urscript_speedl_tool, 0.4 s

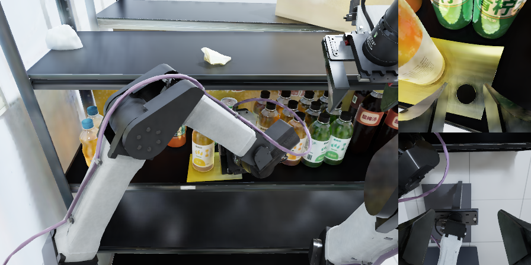R 276 248 433, 1 87 49, 100 -1 -1, 87. L 87 522 595, -26 44 86, 96 2 28, 46. Camera 862, 0 59 81, 100 0 0

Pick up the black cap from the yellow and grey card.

speedl(in_tool([0.000, 0.000, 0.000, 0.00, 0.00, 0.00]), a=5) # right
rq_move(0) # right
speedl(in_tool([-0.007, -0.001, 0.004, 0.00, 0.00, 0.01]), a=5) # left
rq_move(120) # left
